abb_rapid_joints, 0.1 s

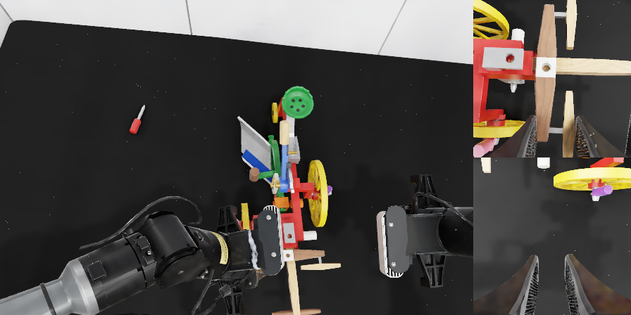R joints 5 74 -60 16 66 -99, 260 -223 161, 21 29 -93, 96 14 26, 19. L joints -56 90 -68 -13 46 32, 197 -28 133, 9 -47 -88, -98 -18 0, 28. Camera 103 -8 800, 36 3 -93, 9 -100 0
T_ROB_R: MoveAbsJ [5.0,73.6,-59.9,15.7,65.9,-99.1], vmax, fine, tool0;
T_ROB_R: g_MoveTo 18.9;
T_ROB_L: MoveAbsJ [-55.6,89.6,-67.8,-12.6,46.4,32.2], vmax, fine, tool0;
T_ROB_L: g_MoveTo 27.9;

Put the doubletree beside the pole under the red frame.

T_ROB_R: MoveAbsJ [5.2,73.7,-60.6,15.5,65.9,-98.9], vmax, fine, tool0;
T_ROB_R: g_MoveTo 18.4;
T_ROB_L: MoveAbsJ [-55.6,89.6,-68.7,-13.6,46.3,32.7], vmax, fine, tool0;
T_ROB_L: g_MoveTo 0.0;
